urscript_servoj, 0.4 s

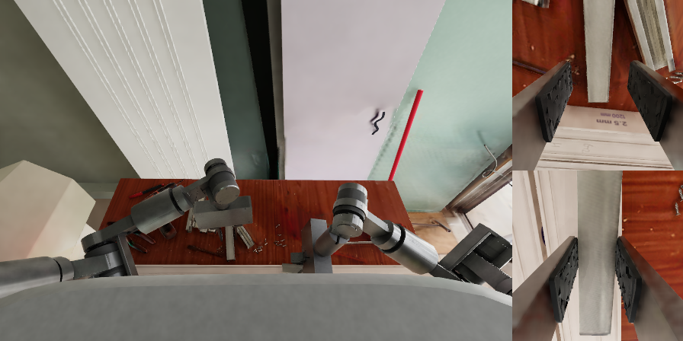R joints 136 -77 -145 -104 52 108 -18, 275 -137 91, 1 15 -99, 100 -7 0, 25. L joints -115 -100 153 -82 -26 105 -75, 391 90 70, -13 -1 -99, 12 -99 0, 42. Torso joints 370. Base. Head 0 52. Camera 62 -2 855, 61 0 -79, -1 -100 0
servoj([2.3690, -1.3423, -2.5285, -1.8166, 0.9039, 1.8780, -0.3136]) # right
rq_move(186) # right
servoj([-2.0112, -1.7481, 2.6669, -1.4362, -0.4512, 1.8258, -1.3046]) # left
rq_move(142) # left
set_torso([0.370])
set_base([0.000, 0.000, 0.0000])
set_head([0.0002, 0.8994])

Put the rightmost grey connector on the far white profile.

servoj([2.3470, -1.3159, -2.5201, -1.8589, 0.9114, 1.8872, -0.3568]) # right
rq_move(255) # right
servoj([-1.9837, -1.7522, 2.6535, -1.3898, -0.4133, 1.7808, -1.2720]) # left
rq_move(143) # left
set_base([0.000, 0.000, -0.0001])
set_head([-0.0001, 0.8980])
